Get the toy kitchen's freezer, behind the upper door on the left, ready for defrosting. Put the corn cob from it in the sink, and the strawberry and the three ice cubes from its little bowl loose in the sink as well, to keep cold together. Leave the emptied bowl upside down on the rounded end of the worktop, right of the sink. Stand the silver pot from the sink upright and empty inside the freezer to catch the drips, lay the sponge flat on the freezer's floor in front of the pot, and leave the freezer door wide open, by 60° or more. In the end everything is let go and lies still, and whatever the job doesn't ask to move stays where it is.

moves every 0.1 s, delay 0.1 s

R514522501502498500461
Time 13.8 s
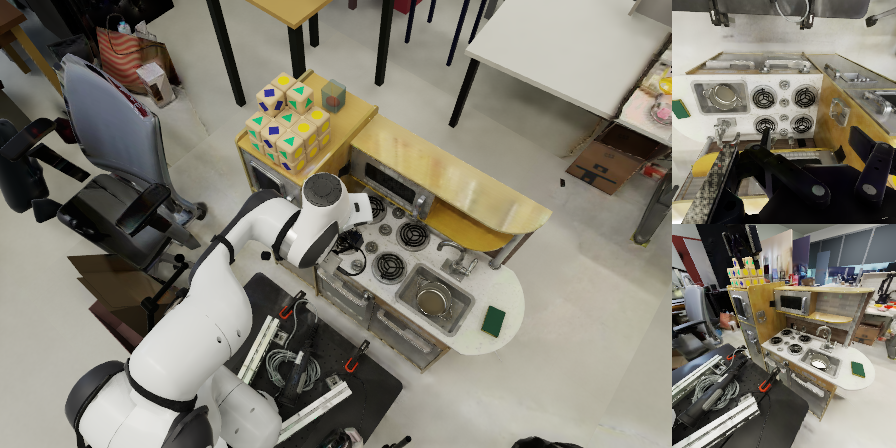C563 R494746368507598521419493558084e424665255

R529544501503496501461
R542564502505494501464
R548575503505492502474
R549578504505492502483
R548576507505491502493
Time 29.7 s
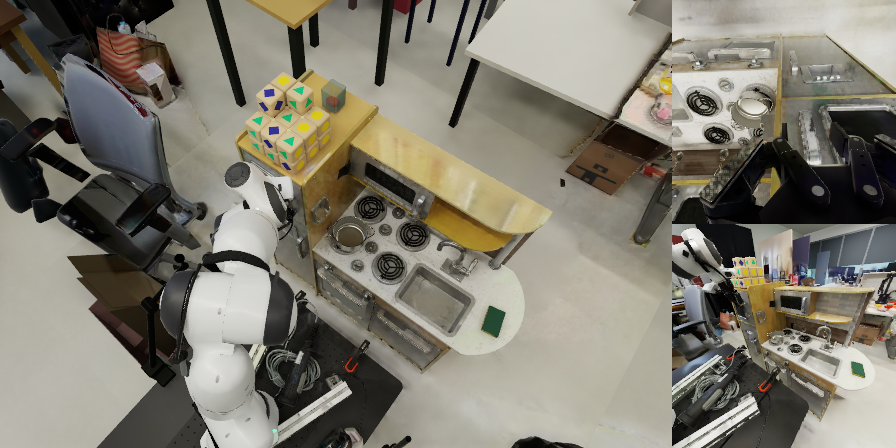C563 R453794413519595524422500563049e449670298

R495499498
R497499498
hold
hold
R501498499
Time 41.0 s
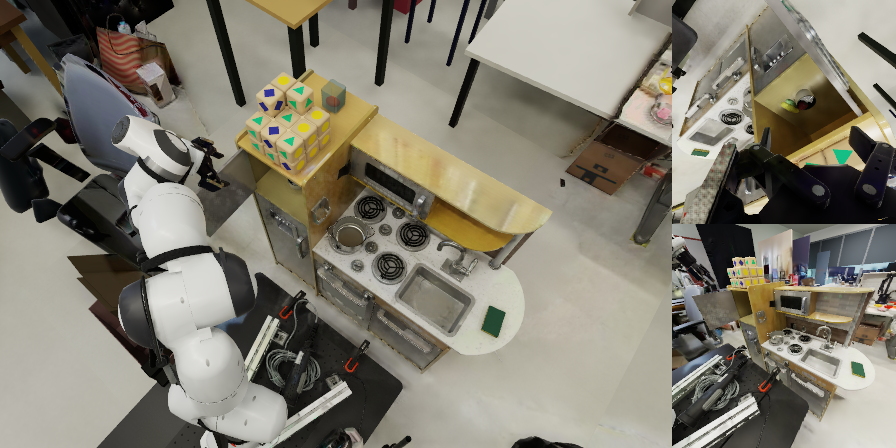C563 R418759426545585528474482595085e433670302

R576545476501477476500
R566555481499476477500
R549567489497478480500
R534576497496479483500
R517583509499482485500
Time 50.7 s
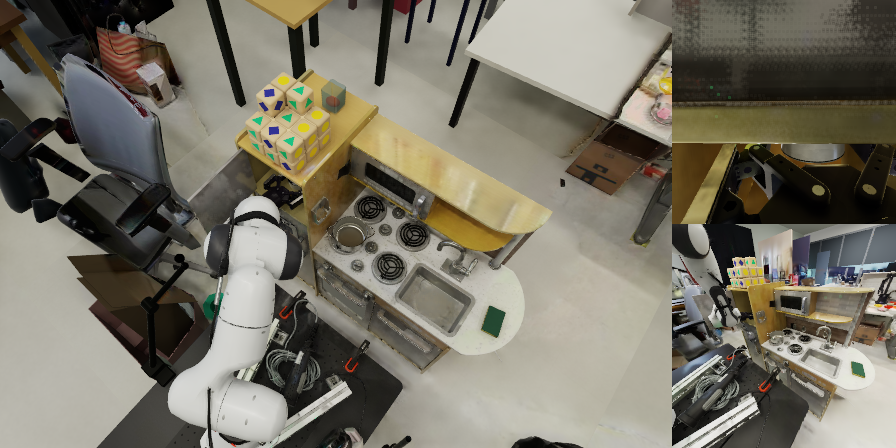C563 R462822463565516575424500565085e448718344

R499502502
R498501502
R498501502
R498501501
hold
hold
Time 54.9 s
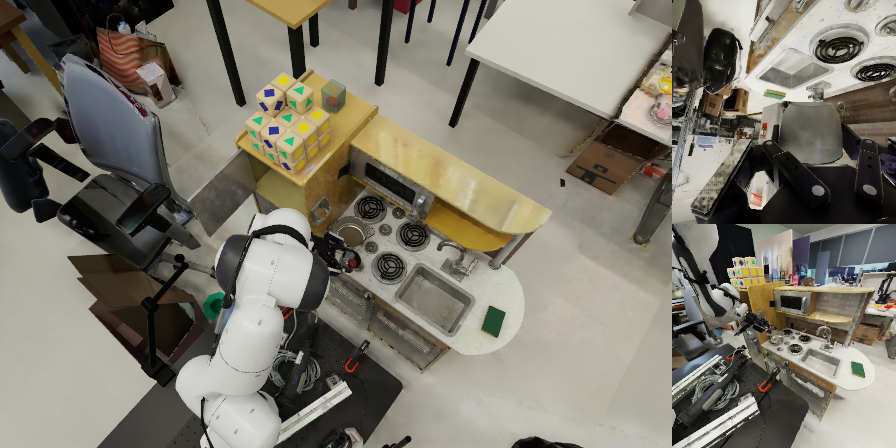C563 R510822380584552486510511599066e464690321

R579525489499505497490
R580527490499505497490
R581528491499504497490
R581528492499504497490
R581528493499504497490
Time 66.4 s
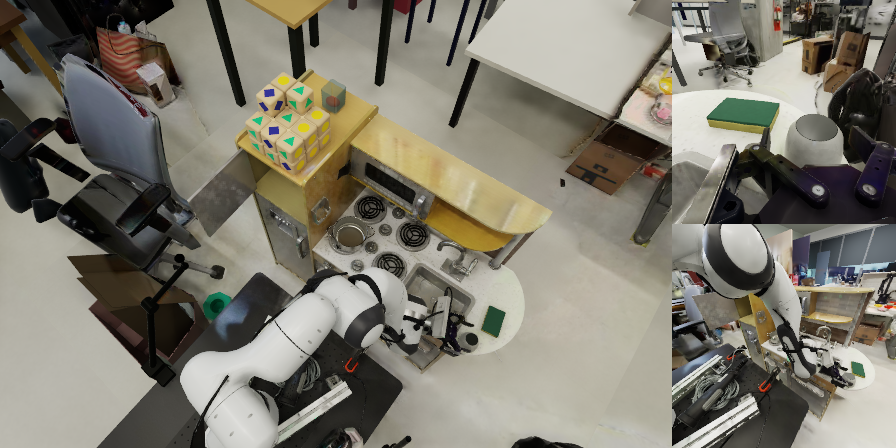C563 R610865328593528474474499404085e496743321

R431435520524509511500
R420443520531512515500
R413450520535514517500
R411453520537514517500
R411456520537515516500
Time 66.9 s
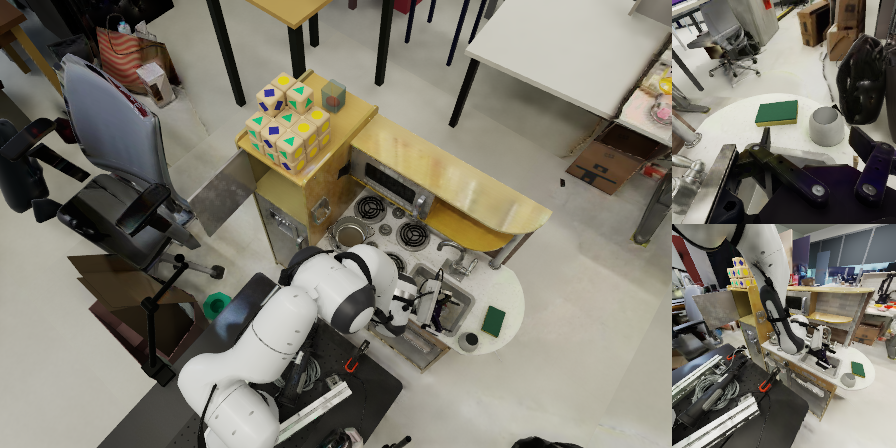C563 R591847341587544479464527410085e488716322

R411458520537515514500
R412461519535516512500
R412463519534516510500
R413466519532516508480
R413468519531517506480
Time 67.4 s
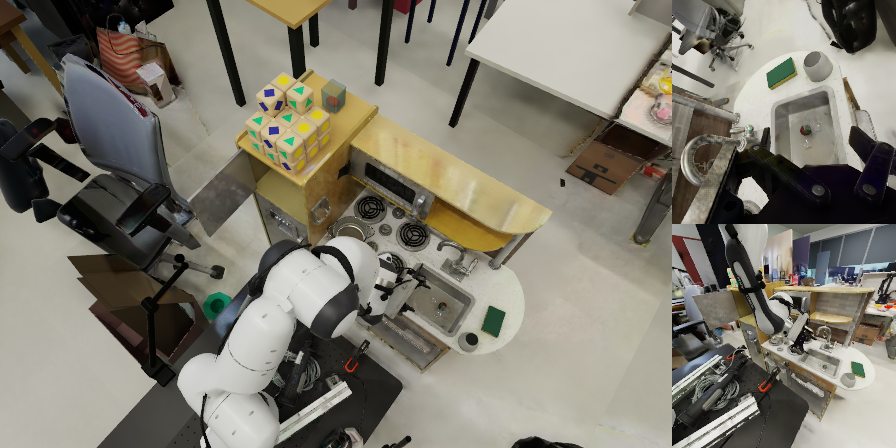C563 R562835354577563490446557438083e478693315

R413471519529518504484
R413473520528518502494
R415473520527519500500
R417473519526519498500
R419473519525520497500
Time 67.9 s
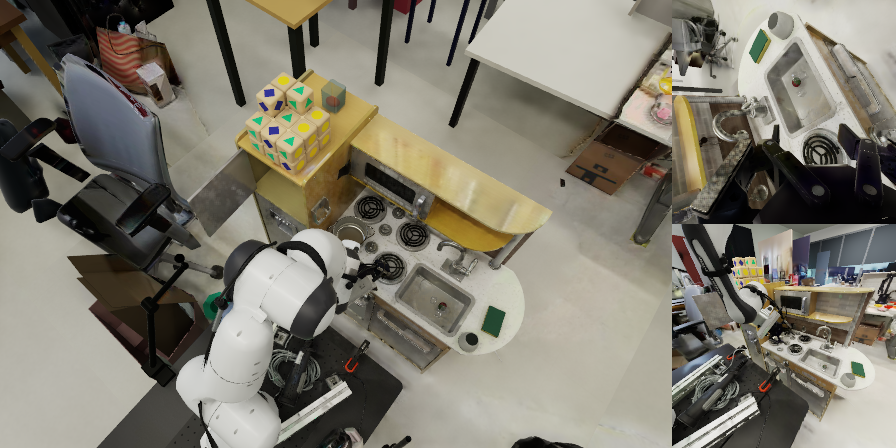C563 R530828366573569500433570475065e466683311

R421473518525520497500
R423473520525519497500
R426474522525518498500
R428475525525516499500
R430476529525514500500
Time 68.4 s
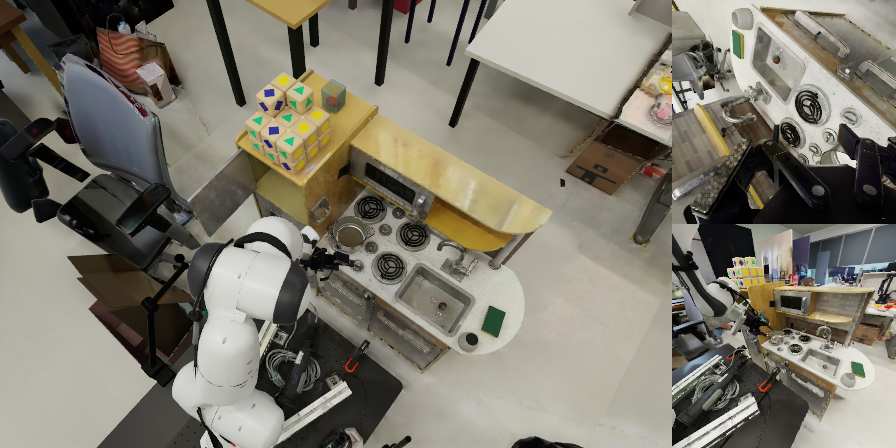C563 R500822379574567506433573515065e454678312

R433477533525512502500
R436477539526510503500
R438478544526509504500
R439479547526509504500
R438481549526508505500
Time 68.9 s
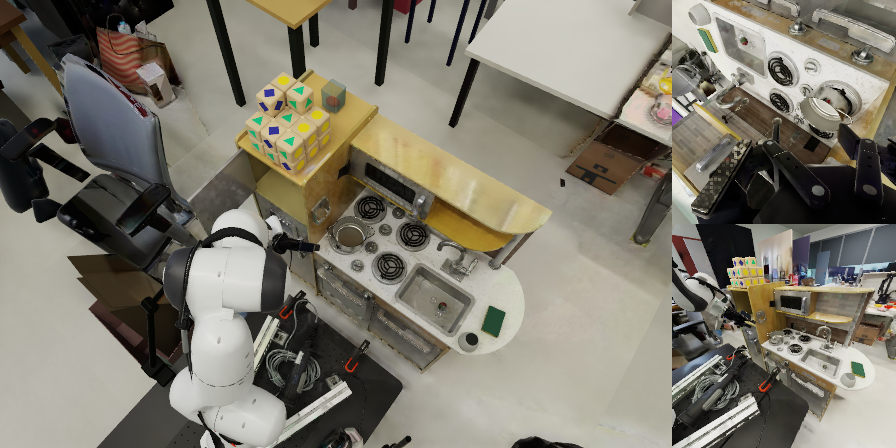C563 R473816394572566521434559546065e445677313

R437484550526508505500
R442490555526507506500
R448495561527506507500
R478505570524504508500
R507514575520501509500
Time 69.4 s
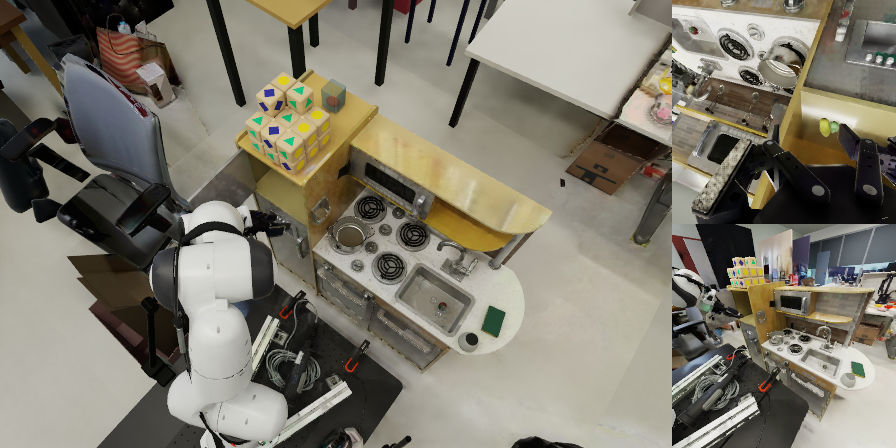C563 R450809414569561539434532567065e439680318

R532522577517499509500
R545527577515498511500e525539536
R534524555509498509500e519531527
R518517534504499506500
R501509518501499503500
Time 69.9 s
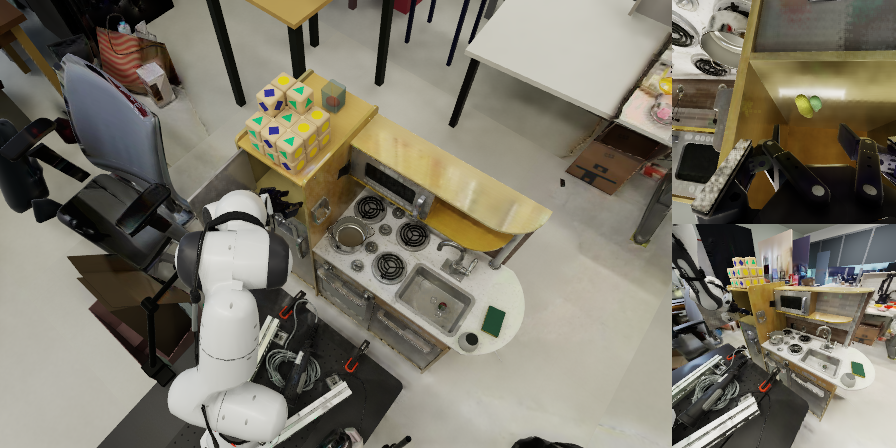C563 R461814438563558551431511572065e444690328

R492503510
R492500507
R494499505
R496500504
R496500504
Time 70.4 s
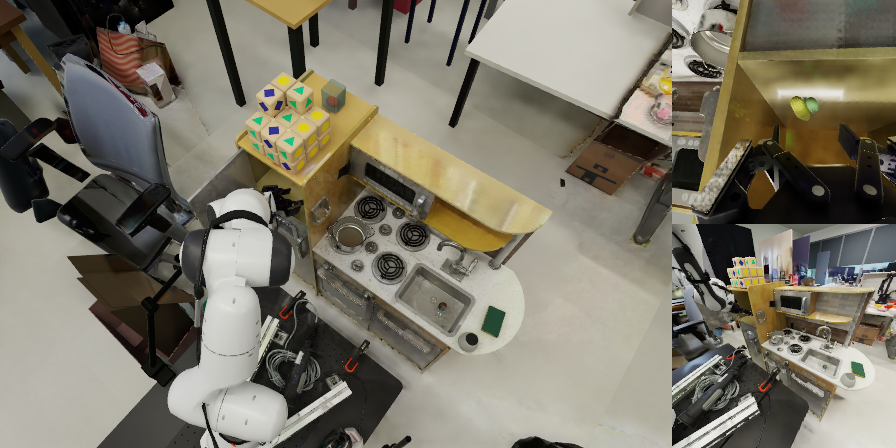C563 R461816440562558552431510572065e445692330

R496500504
R496500504
R496500504
R496501504
R497501503
R498501502
R498502501
R499502501
R499502501
R499502501
R499501501
R499501501
R499501501
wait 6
R507506506498499501500
R514512512497498502500
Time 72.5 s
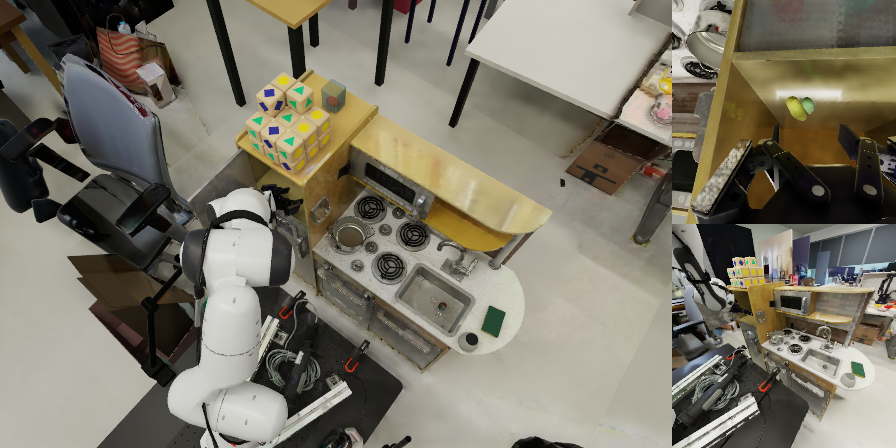C563 R460816441561559553430509571065e446693330

R521518517495498503500
R526522520494497503500
R525522519494498503500
R521521518495498502500
R515518515496499502500
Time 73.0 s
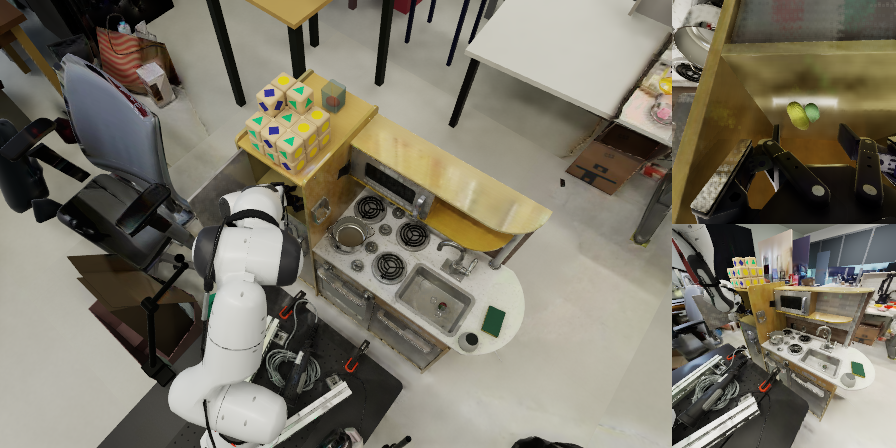C563 R467821446558563551428510569065e449698333

R511516512
R510515510
R510514509
R508510506
R506506504
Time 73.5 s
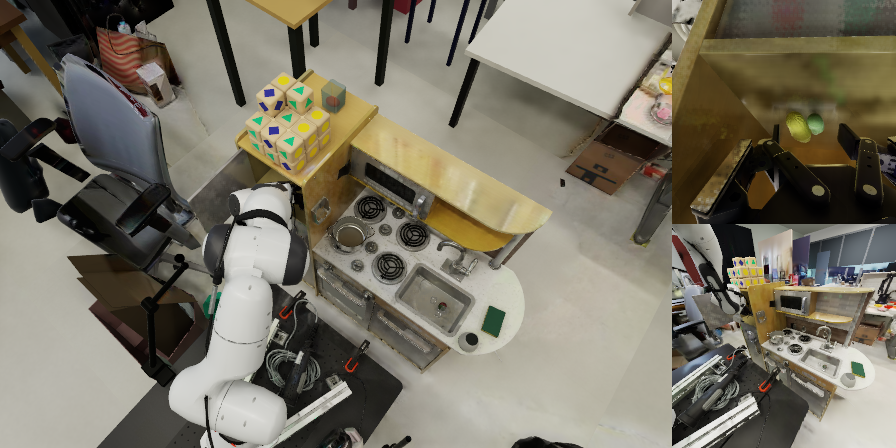C563 R470827450557565551428510568065e452703336

R504503502
R503501501
R503500500
R503500499
R503501498
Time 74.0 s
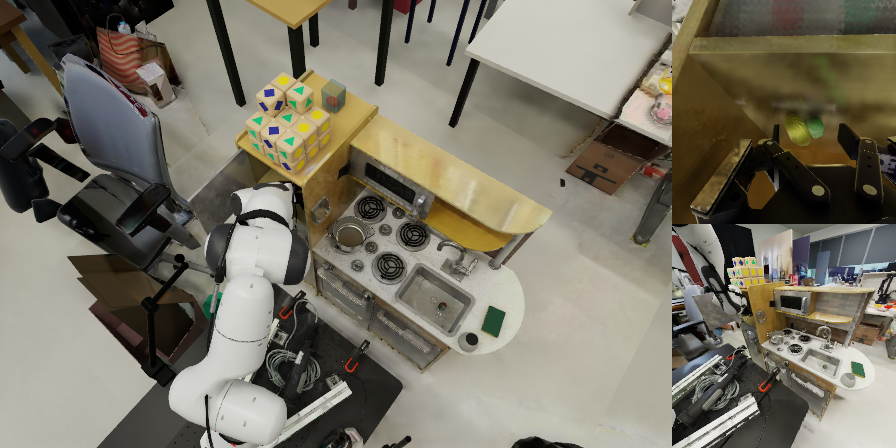C563 R471828452557565550427511568065e452705337

R502501498
hold
hold
hold
R500500499500500500460
R500500499500500500460
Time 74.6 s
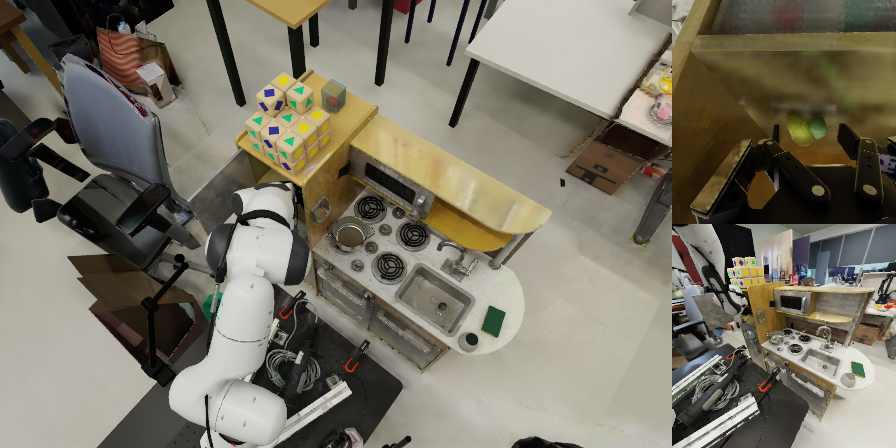C563 R472828451557565550427511568064e453705337

R500500499500500500460
R500500499500500500460
R500500499500500500460
R500500499500500500460
R500500499500500500460
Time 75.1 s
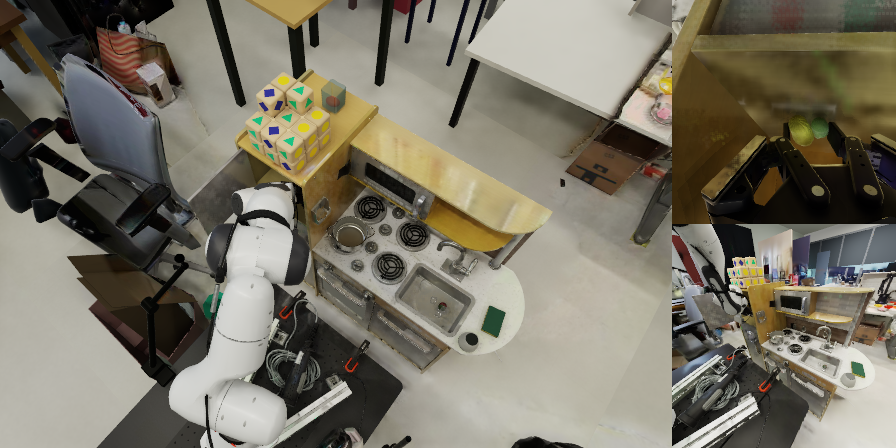C563 R472828451557565550427511568044e453704337

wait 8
R493491495501501499490
R486482491502501498490
R480474487504502498490
R475465483505503497490
R482467484505504496490
R490473486504504496490
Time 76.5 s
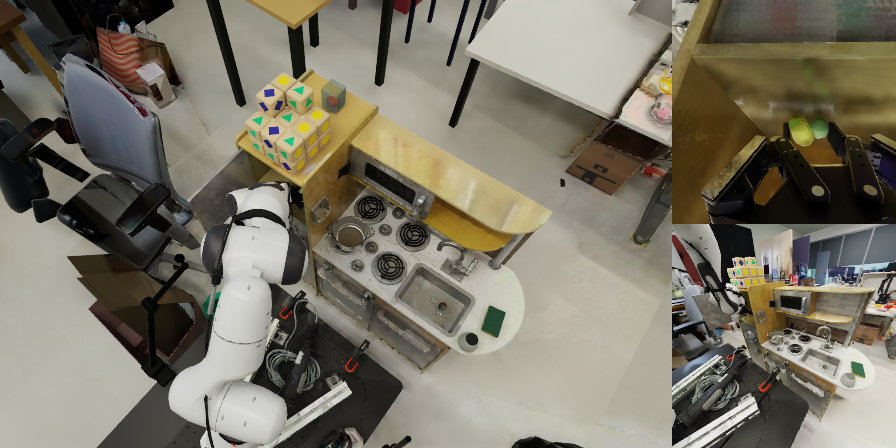C563 R466825450556565552427510567044e451702336

R497481488503504497490
R502486490502504498490
R503489492502503498490
R503489493502503498490
R503489493502503498490
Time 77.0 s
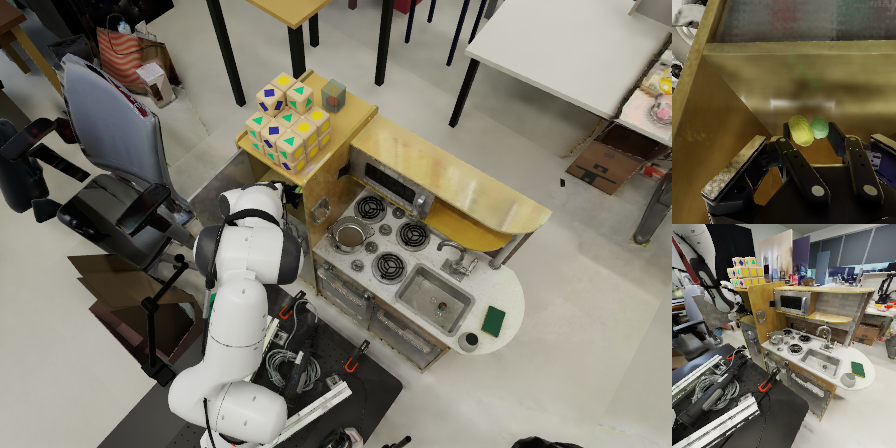C563 R464822449557564552427510568044e449699334

R503489494502503498490
R503489494502503498490
R503489494502503498490
R503489494502503498490
R503489494502503498490
R501489494502502498490
R500492496
R498495497
R498497499
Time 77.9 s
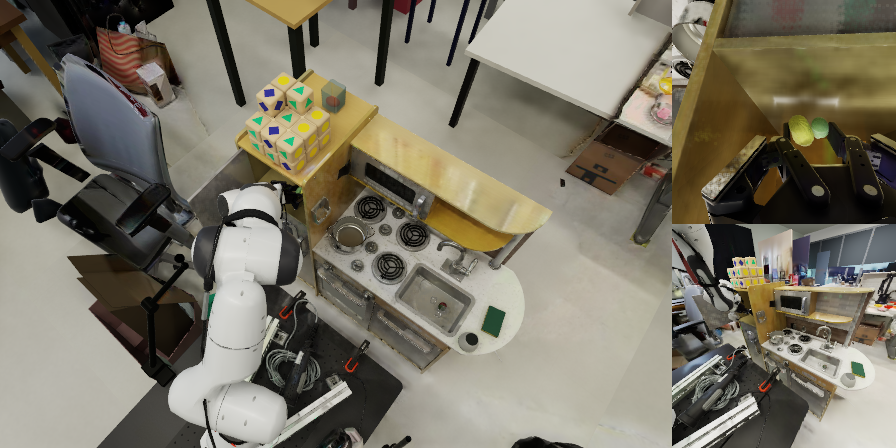C563 R465819447559562551429510570044e449697333

R498499500
R498499500
R498499501
R498499501
R498499501
R498499501
R498499501
R498499501
hold
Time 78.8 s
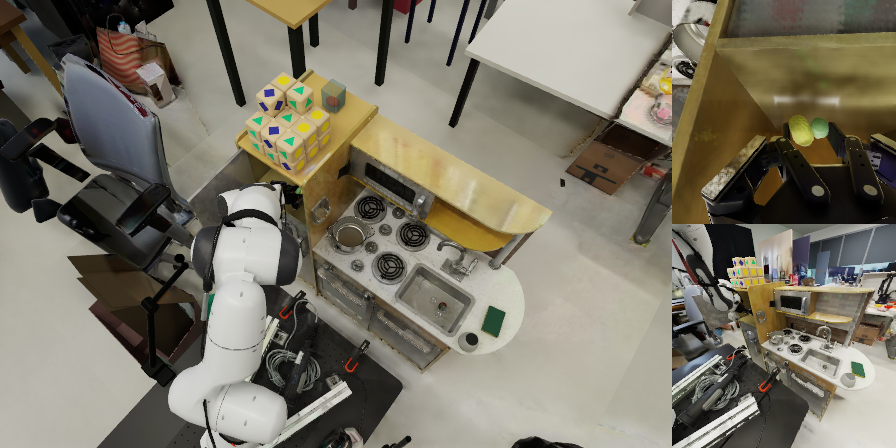C563 R465819447559562551429510570044e448697333

hold
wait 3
R487496478499502503490
R473492456498504506490
R461488436496505509490
R457482425496506509490
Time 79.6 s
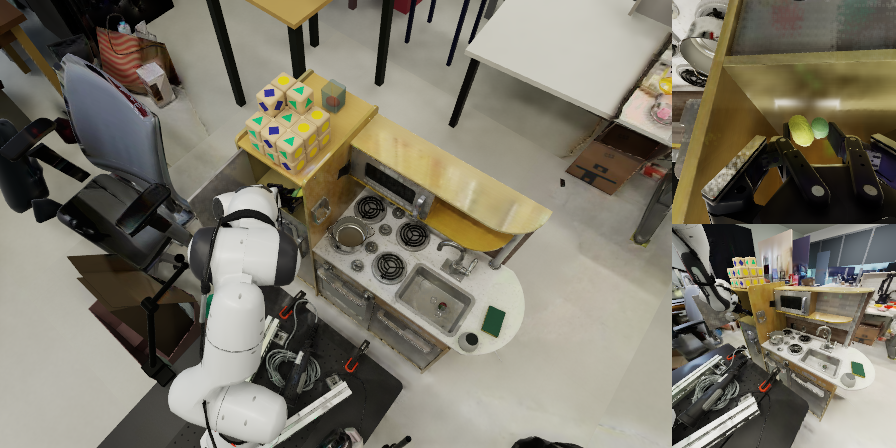C563 R460819442558565550430508571044e447694331

R465481417495508510490
R474483413495510511490
R502494416494514512490
R526505421493516513490
R549515432493518514490
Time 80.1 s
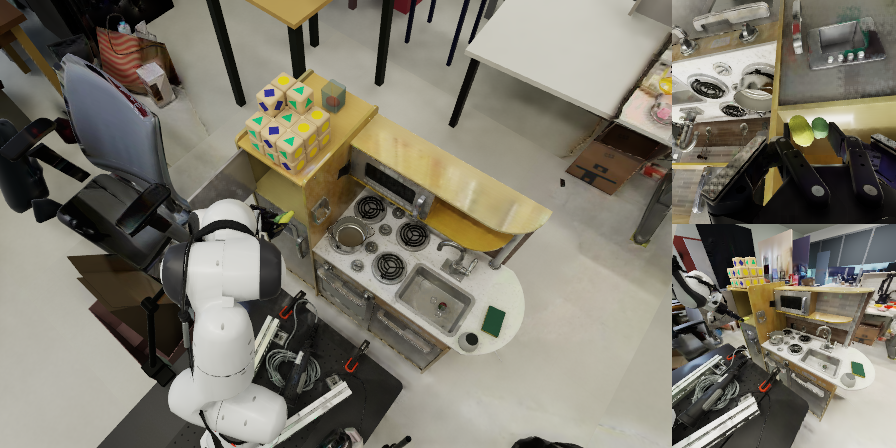C563 R449816413556574538439505579044e443680318

R561521442493519515490
R565525451494519515490
R563526457494518514490
R563528464495516514490
R563529470496514513490
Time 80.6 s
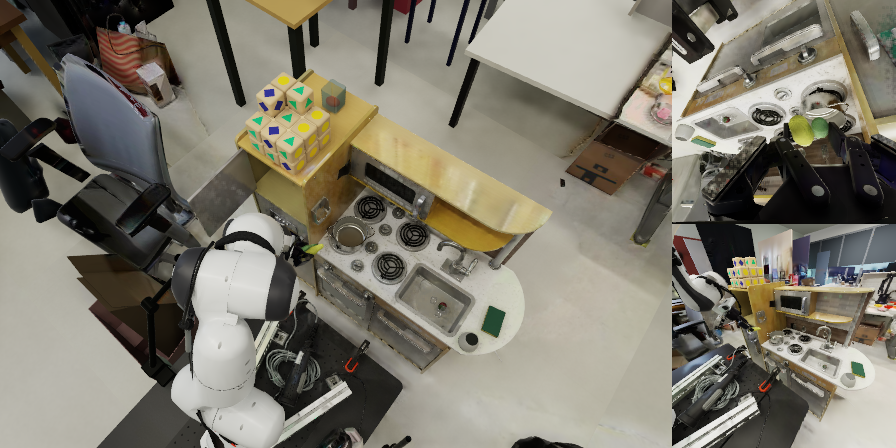C563 R474824390552583517461505592044e450677311

R565533478498511512490
R567538483499509512490
R569542492501507511490
R573545500503505510490
R575547505504503509490
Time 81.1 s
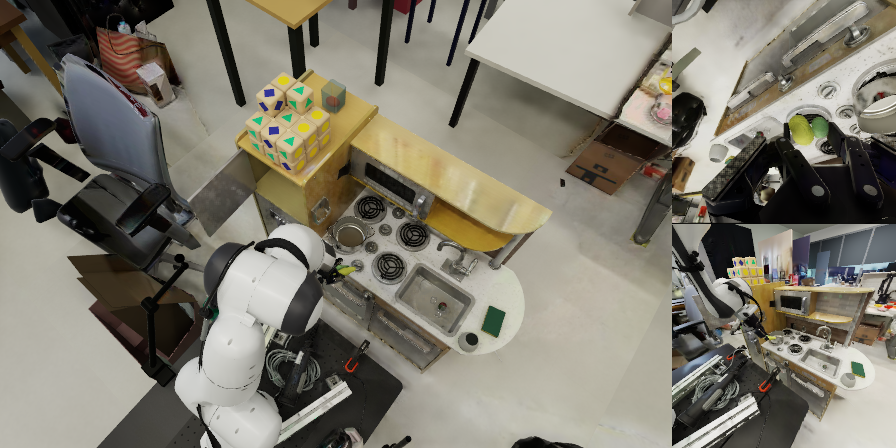C563 R500833376546589506478504598044e462681310

R577549507504503509490
R578549507504502509490
R579550507505502509490
R580550507505502508490
R580550506505503508490e553561504
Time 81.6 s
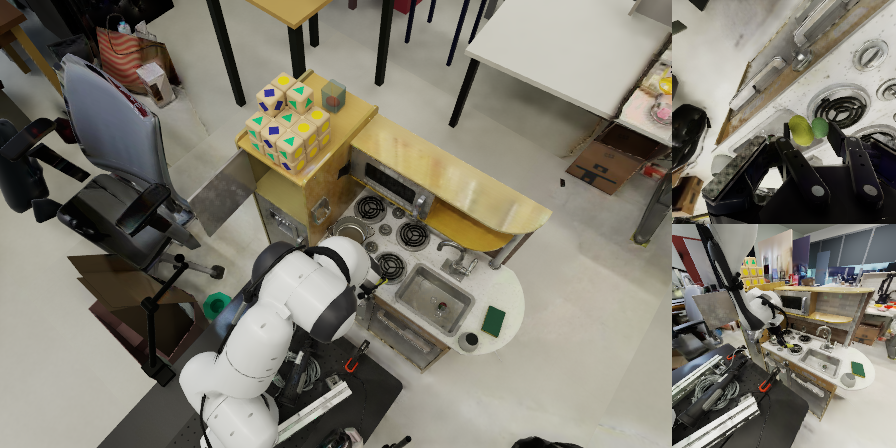C563 R528846372540592505487500599044e479693312

R580550507506503508490
R580550507506503508490
R581552510507502507490
R582553513508501506490
R575557527510499503490
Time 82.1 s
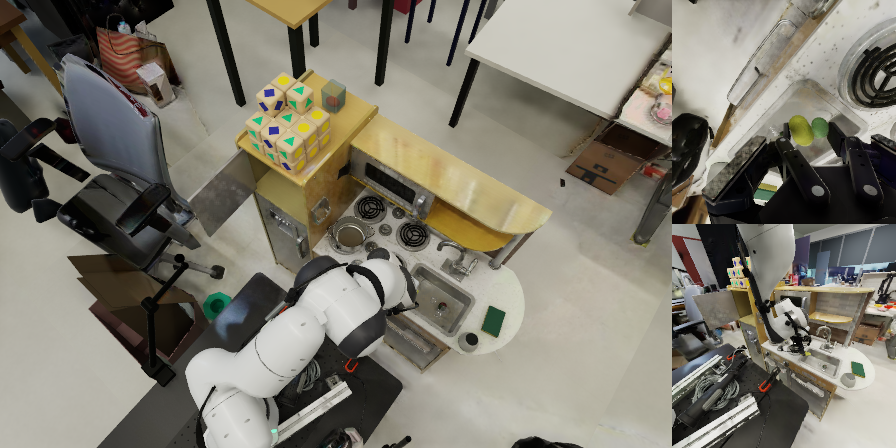C563 R556859368533594504496497600044e495710310

R568561538512497501490
R550558538511496499490
R534553534509496499490
R522547525507497499490
R517541519506498499490
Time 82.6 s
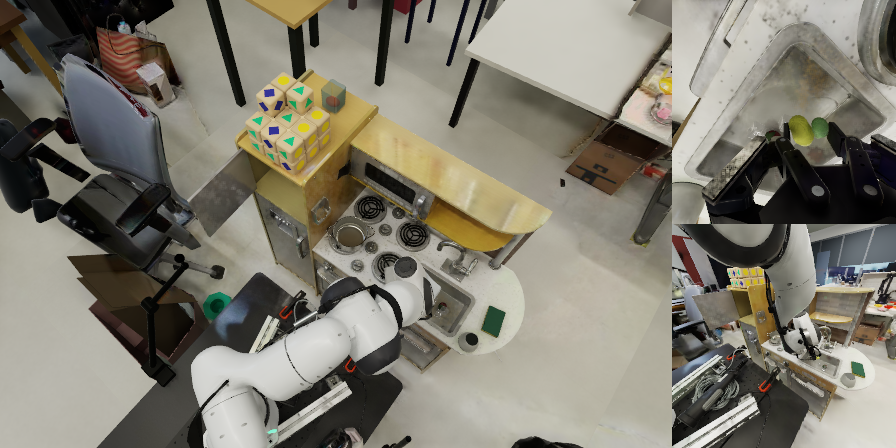C563 R573876374531594511495490599044e506733307

R515528514505498499490
R513518512504498499490
R511511511504498499490
R510506510504498499490
R509506508503498499490
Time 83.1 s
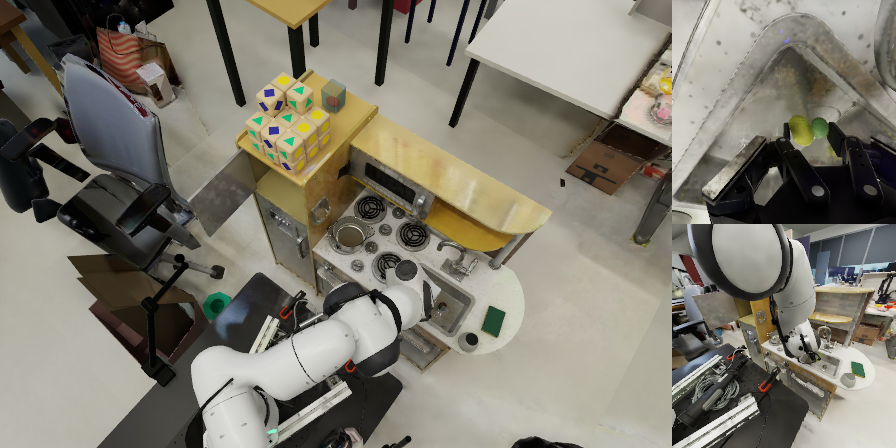C563 R575883376532594513496488599044e506742307

R508506507503498500490
R507507507503498500490
R506507506503498500490e499513502
R506508506503498500490
R506508505503497499490
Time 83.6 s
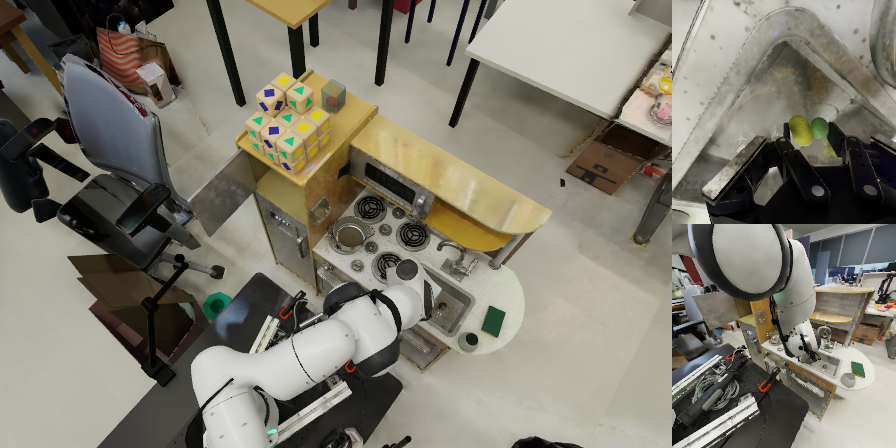C563 R575883376532594513496488599044e506742307

R506508505502497499490
R506507504502497499490
R507507504502498499490
R507507504502498499490
R507507504502498499490
R507507504502498499490
R507507504502498499490
R507507504502498499490
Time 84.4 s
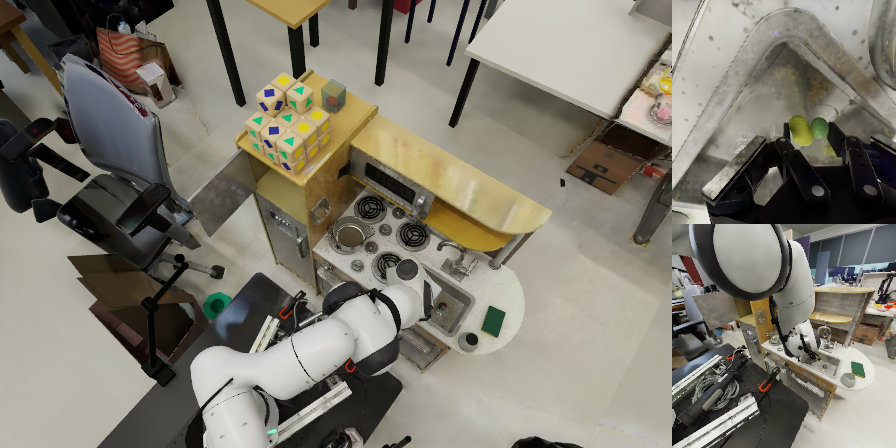C563 R575883377531594513495487599044e506742308

R506507504502498499490
R504506504
R503504503
R502501503
R502500502
